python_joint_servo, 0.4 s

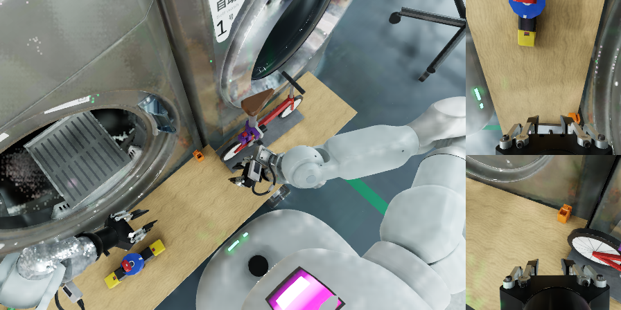R joints -38 23 -26 135 94 -39 45, 363 -126 330, 45 30 -84, 48 -87 -5, 40. L joints -64 -30 116 -110 120 -13 -42, 401 138 427, 4 -59 -81, 100 5 0, 36. Camera 203 13 1180, 23 -20 -95, -66 -75 0
right.servo_j([-0.659, 0.406, -0.446, 2.356, 1.640, -0.681, 0.782])
right.gripper.move(0.040)
left.servo_j([-1.113, -0.530, 2.027, -1.922, 2.099, -0.223, -0.740])
left.gripper.move(0.036)

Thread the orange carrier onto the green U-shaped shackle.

right.servo_j([-0.424, 0.735, -0.544, 2.234, 2.060, -0.658, 1.323])
left.servo_j([-1.138, -0.475, 2.055, -1.903, 2.128, -0.206, -0.775])
